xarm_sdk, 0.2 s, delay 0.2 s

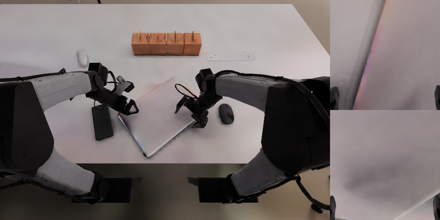R 279 -91 32, -15 45 -88, -60 -75 -28, 97. L 332 168 38, 10 -45 -89, -51 -79 34, 98. Camera 59 2 583, 43 0 -90, 0 -100 0
right.set_servo_cartesian([278.7, -90.8, 31.6, -162.6, 22.5, -32.1])
right.set_gripper_position(840)
left.set_servo_cartesian([331.7, 168.0, 38.3, 158.8, -17.9, -26.3])
left.set_gripper_position(850)

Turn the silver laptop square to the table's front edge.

right.set_servo_cartesian([281.5, -88.8, 34.5, -162.0, 22.4, -32.0])
right.set_gripper_position(850)
left.set_servo_cartesian([330.1, 163.6, 36.8, 157.5, -18.0, -26.6])
